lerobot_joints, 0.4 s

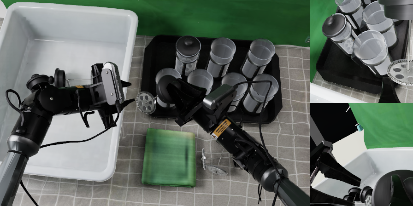R joints 27 95 -55 -31 -44 49, 396 2 277, 66 75 4, 69 -59 -41, 26. L joints -9 87 -75 -47 50 94, 382 117 253, 46 -64 -61, -89 -29 -36, 32. Camera 14 21 1014, 42 3 -91, 8 -100 0
{"right_j1.pos": 27.0, "right_j2.pos": 95.0, "right_j3.pos": -54.7, "right_j4.pos": -31.1, "right_j5.pos": -43.7, "right_j6.pos": 49.0, "right_grip.pos": 26, "left_j1.pos": -8.6, "left_j2.pos": 87.2, "left_j3.pos": -75.3, "left_j4.pos": -47.2, "left_j5.pos": 50.5, "left_j6.pos": 93.8, "left_grip.pos": 32}

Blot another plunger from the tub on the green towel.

{"right_j1.pos": 30.5, "right_j2.pos": 93.1, "right_j3.pos": -52.7, "right_j4.pos": -23.6, "right_j5.pos": -37.1, "right_j6.pos": 37.6, "right_grip.pos": 0, "left_j1.pos": -8.3, "left_j2.pos": 98.6, "left_j3.pos": -90.5, "left_j4.pos": -26.9, "left_j5.pos": 59.0, "left_j6.pos": 86.3, "left_grip.pos": 32}
